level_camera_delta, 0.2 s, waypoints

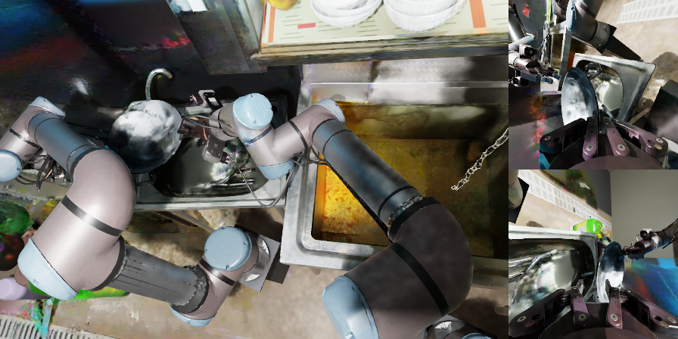R -371 831 419, -75 64 16, -63 -77 14, 50. L -633 863 419, 72 64 26, -60 77 -22, 6. Camera 1023, -21 91 35, 97 22 0

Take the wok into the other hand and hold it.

R496503501500500500501 L500500500500500500494
